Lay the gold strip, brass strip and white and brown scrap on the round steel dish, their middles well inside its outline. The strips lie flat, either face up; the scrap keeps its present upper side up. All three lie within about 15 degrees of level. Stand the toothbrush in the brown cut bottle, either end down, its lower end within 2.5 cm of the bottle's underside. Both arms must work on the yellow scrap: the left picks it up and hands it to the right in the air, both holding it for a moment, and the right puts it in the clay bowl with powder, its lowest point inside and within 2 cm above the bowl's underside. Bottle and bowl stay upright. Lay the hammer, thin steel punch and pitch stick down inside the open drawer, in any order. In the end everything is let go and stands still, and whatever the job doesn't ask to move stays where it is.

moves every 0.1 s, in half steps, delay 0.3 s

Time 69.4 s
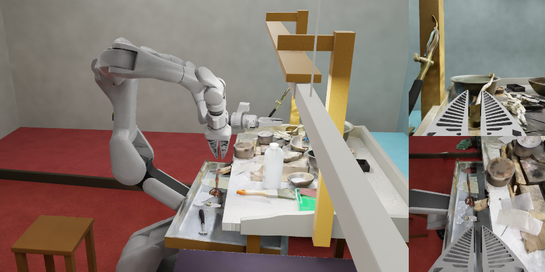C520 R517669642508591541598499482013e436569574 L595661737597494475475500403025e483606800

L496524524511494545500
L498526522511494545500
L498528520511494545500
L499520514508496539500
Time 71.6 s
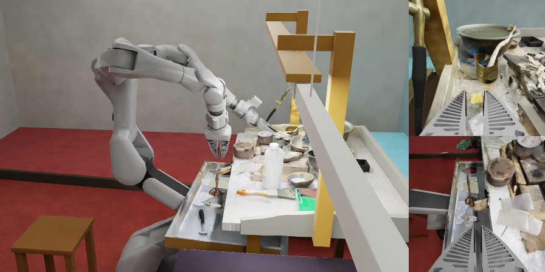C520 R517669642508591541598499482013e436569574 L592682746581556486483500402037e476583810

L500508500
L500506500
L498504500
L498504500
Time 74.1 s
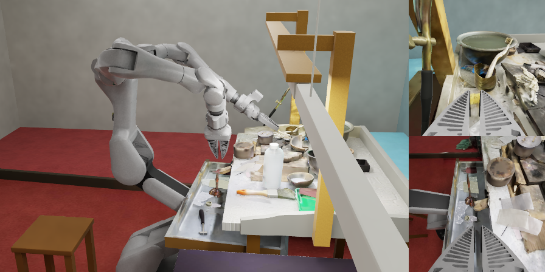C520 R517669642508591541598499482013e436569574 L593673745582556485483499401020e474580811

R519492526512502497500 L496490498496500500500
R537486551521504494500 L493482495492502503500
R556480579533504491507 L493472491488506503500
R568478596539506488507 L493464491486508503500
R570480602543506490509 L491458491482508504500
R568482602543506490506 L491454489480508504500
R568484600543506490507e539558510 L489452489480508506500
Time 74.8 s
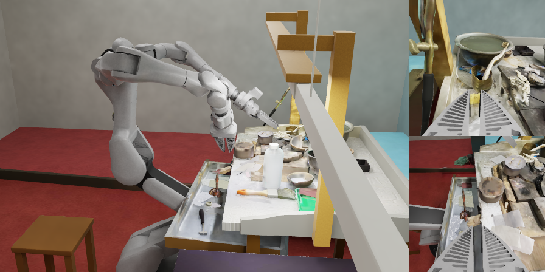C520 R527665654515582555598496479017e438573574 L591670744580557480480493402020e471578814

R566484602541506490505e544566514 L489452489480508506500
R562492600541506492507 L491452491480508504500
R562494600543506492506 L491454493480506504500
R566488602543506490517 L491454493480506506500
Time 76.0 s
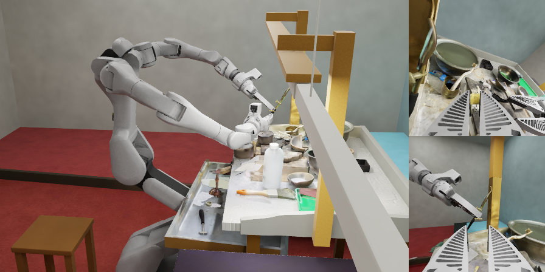C520 R574645713539501592592496461043e468616599 L584644734566549443467451419020e457573821

R500504520 L500494500
R498498502
R502496500
R502494500
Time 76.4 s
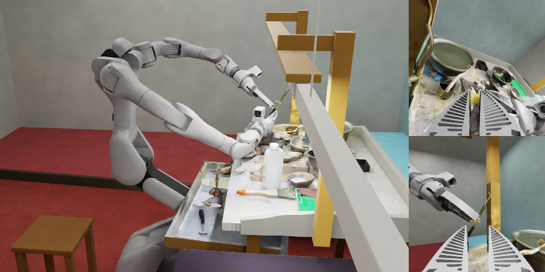C520 R580645725540487591591499459043e472629616 L583641734564548439466447422020e456573821

R500496500
hold
hold
hold
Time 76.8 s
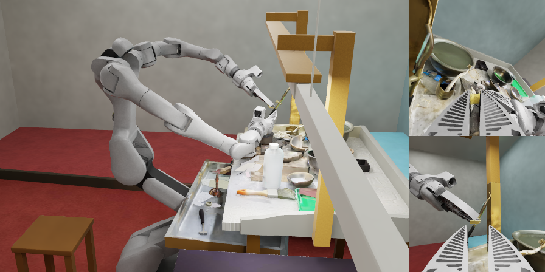C520 R580645725540487591591499459043e472629616 L583641734564547439466447422020e456573821

hold
R502496516
R503494534
R506494542
R512496539
R513496531
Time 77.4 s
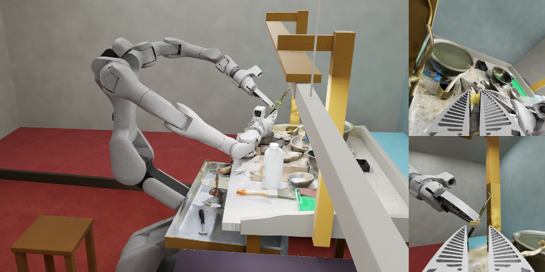C520 R580644726540486590591499459043e472629617 L583641734564547439466447422020e456573821

R508498523
R505500514500500500495
R505500508500500500495
R503502506500500502478
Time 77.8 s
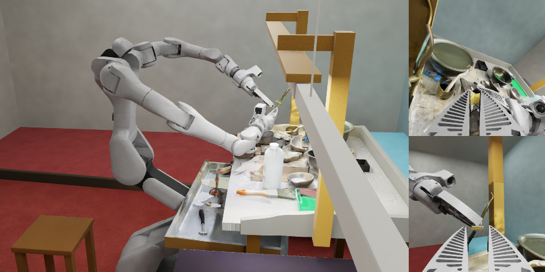C520 R582643733540486591591499459043e474630622 L583641734564547439466447422020e456573821

R500502504500500502481
R500504502500500502493
R502502502500500500495
R502502502500500500495
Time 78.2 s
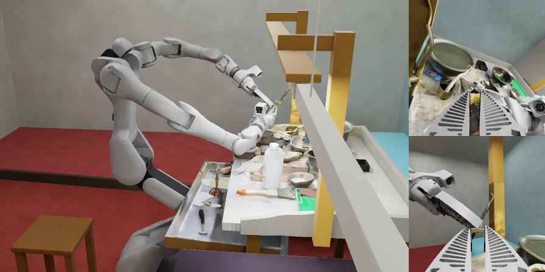C520 R583642734540486590591499459027e474630624 L583641734564547439466447422020e456573821

R500504502498500502495
R500502500498500502505
hold
Re499506506
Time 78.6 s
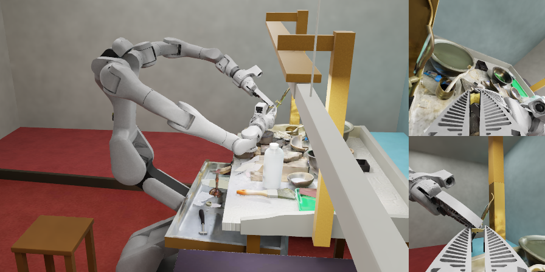C520 R583642734540485590591499459026e474630624 L583641734564547440466447422020e456573821

Re499506506
R498506500
R498506500 L498504500
hold
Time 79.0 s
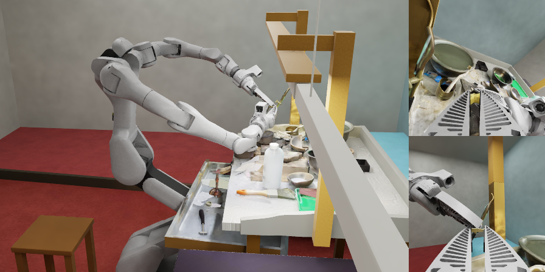C520 R583642735540486591591499459026e474630624 L583640734564547440466447422020e456573821

hold
L500500498500500500517
L500500498500500500517
L500500500500500500511
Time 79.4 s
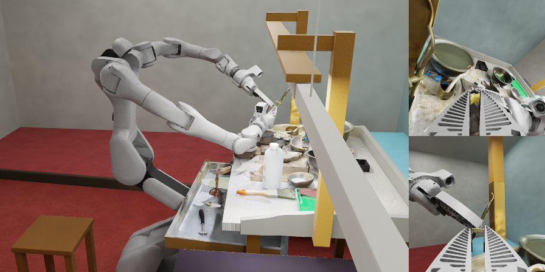C520 R583642735540486591591499459026e474630624 L583640734564547440466447422020e456573821

hold
hold
hold
hold
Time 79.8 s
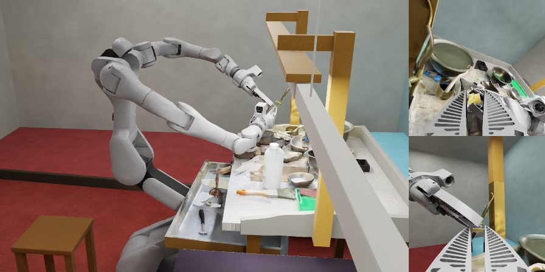C520 R583642734540486590591499459026e474630624 L583640734564547439466447422035e456573821

L505484512
L510466521
R491504473 L515440527
R483508445 L515426527
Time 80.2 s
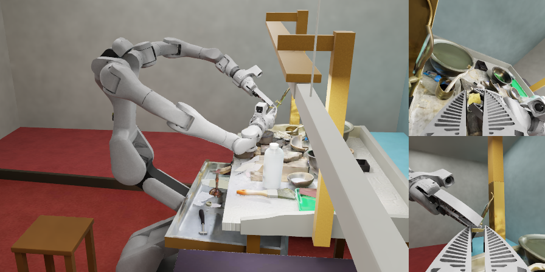C520 R583642734540486590591499459026e474630623 L583640734564547439466447422035e456572821

R485512429488504501500 L512434521
R491514429478506502500 L510448515
R509500411466512505500e481420391 L507472509
R518502402457514508500 L504488504
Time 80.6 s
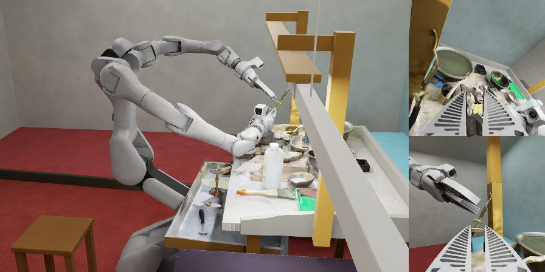C520 R580644728541488591591500459026e472629617 L585629738564547439466447423035e455570821

R522500393453516509500
R521500391452516507500
R522494393452514507500
R522498393450514507500
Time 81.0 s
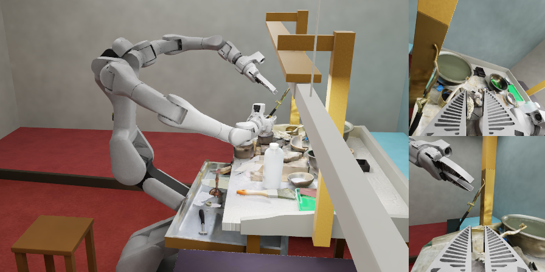C520 R580650712547514587588494453026e468614598 L586624740564547439466447423035e455568821

R522496395450514507500e490436479
R520498398452514507500e499448492
R516510394453516509500
R516508398453516509500
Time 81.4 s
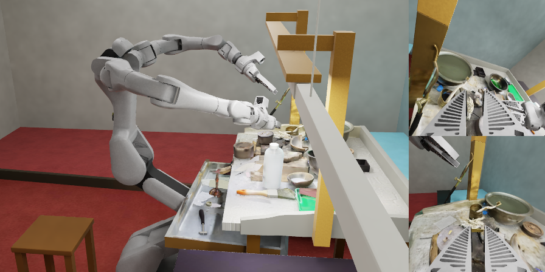C520 R584653691553545572584483449026e465596588 L586624740564547439466447422035e455568821

R519502404453514509500
R517502404451514509500
R518502402451514509500
R518502402451514509500e541470552
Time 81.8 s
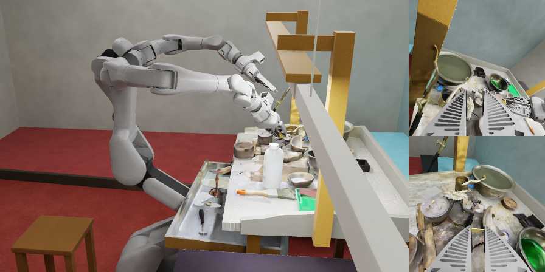C520 R586657670555569546580471448026e467586589 L586624740564547439466447422035e455568821

R517504404451514509500e544482558
R509518407453514511500
R507522407453514513500
R513508408453514511500
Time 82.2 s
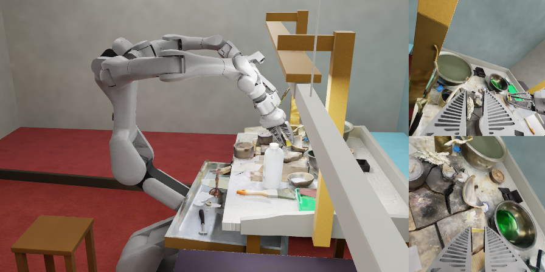C520 R590658648554583513577458452026e474577598 L586624740564547439466447422035e455568821

R515504410451514509500
R515506410451514509500
R513508426459512510500
R510510443467508509500
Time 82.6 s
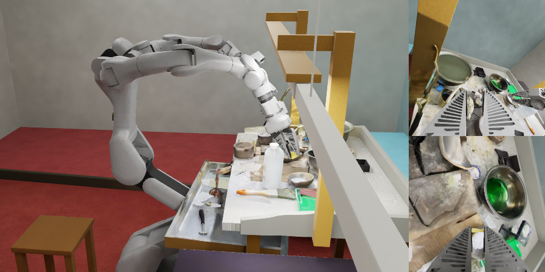C520 R591663627546586478576449459026e483576612 L586624740564547439466447422035e455568821

R508508475482504504500
R504508504 Le500490498
R501502506 Le500490498
L508474499
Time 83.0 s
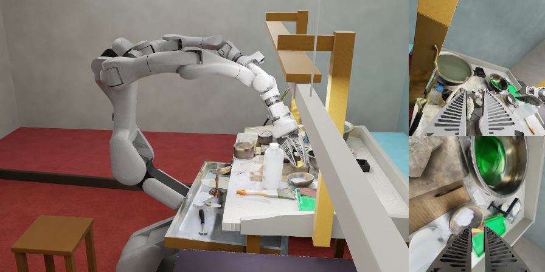C520 R593664610538579452576444467025e488580628 L586624740564547439466447422035e455568821

hold
L498514502
L498510502
hold
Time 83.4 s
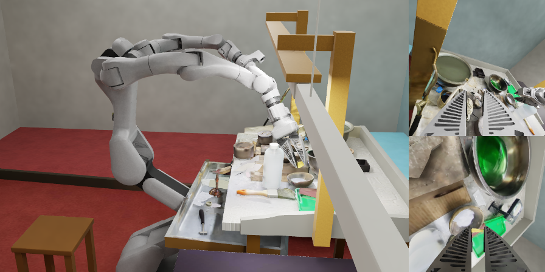C520 R594664611538579451576444468025e489581630 L586623740564547439465447423035e455567821

hold
hold
hold
hold
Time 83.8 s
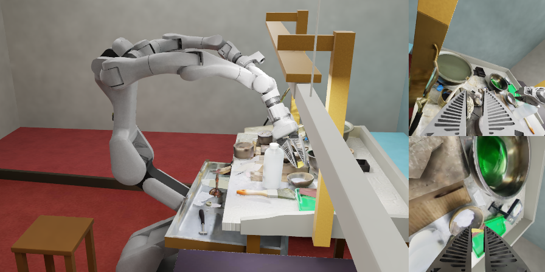C520 R594664611538579451576444468025e489581630 L586624740564547439466447423035e455567821

R501522494
R503546488
R501558488
R501554488
R503544490
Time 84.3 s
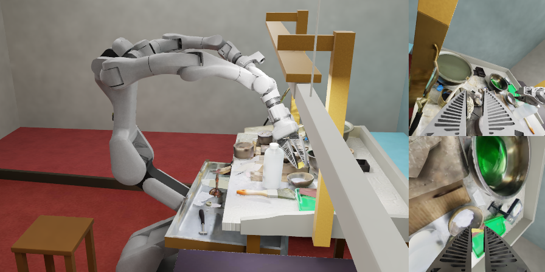C520 R594666610538578451576443468025e489582630 L586624740564547439466447423035e455567821

R503536492
R502522496498498500514
R502510500498498500511
R502504502500498500507
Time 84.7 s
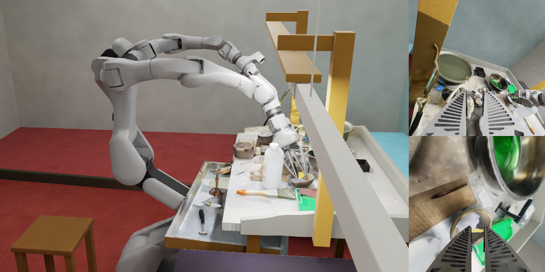C520 R594675608537579451576444468025e489588630 L586624740564547439466447422035e455567821

hold
hold
hold
hold
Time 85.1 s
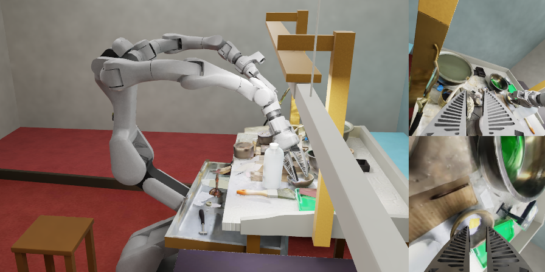C520 R594676607538579451576444468035e489590630 L586624740564547439466447422035e455567821

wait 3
R497484506
R495468515
R496452517
R494450519
R490454525
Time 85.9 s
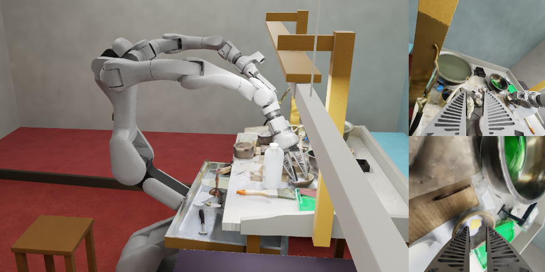C520 R594676609538579451577444469035e489589629 L586624740564547439466447422035e455567821

R489456529
R482452544
R480446558
R480450558
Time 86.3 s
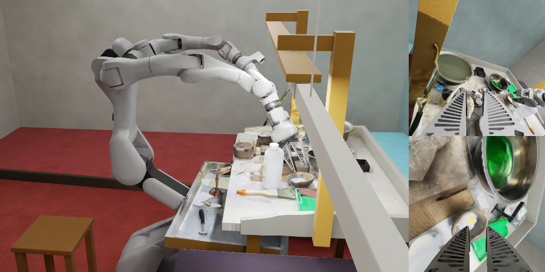C520 R593667613538578451577444469035e489583630 L586624740564547439466447422035e455567821

R481458554
R487476531
R493490511e499486514
R494498501
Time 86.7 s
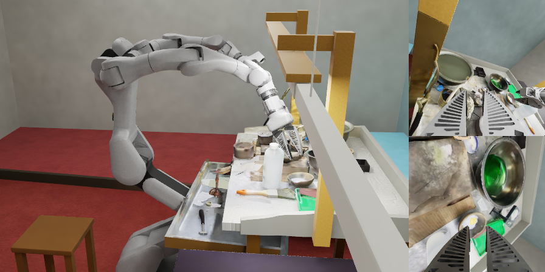C520 R590659623538578451577444469035e489577634 L586624740564547439466447422036e455567821

R502492500
R500494500
R498496500
hold
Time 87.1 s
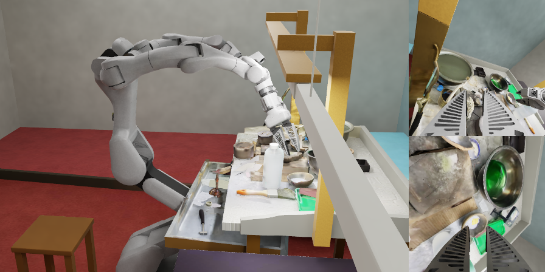C520 R589657626538579451577444469035e489575636 L586624740564547439466447422036e455567821

hold
hold
hold
hold
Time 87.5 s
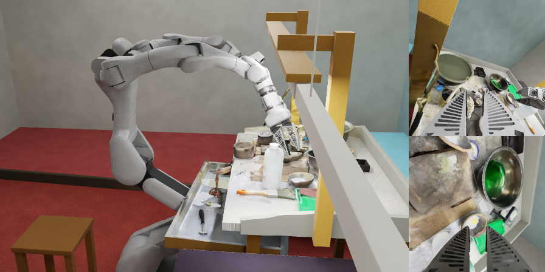C520 R589657626538579451576444469035e489574636 L586624740564547439466447422036e455567821

L487520495506498499500
L475540490512498497500
L469546489512500497500
L471546491512500499500
L469552491514498499494
L471534487516498494494
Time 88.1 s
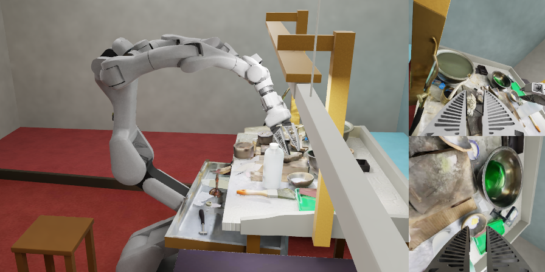C520 R589657626538579451576444469035e489574636 L583629739565549442465452420036e453568822

L468520481519500488493
L460542478525500487500
L451558473529498485486
L437582470529498489487
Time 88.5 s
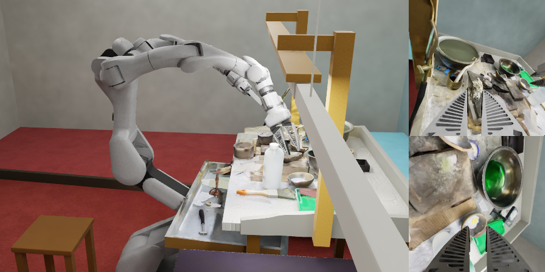C520 R589657626538579451576444469035e489574636 L574645737565557449467461414029e451569823

L430590467529500491495
L427608469532500495500
L429602473526500499500
L439586476520502500500e576512460
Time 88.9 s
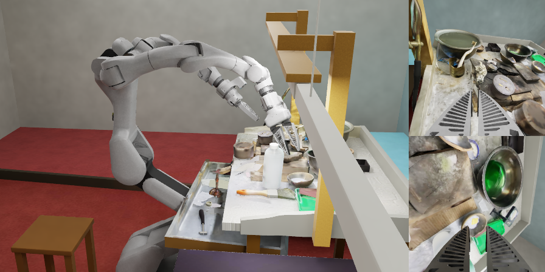C520 R589657626538579451576444469035e489574636 L564660733571560463466482408012e453569821

L465550487512502501500e542514478
L479530494
L494508499
L498504500
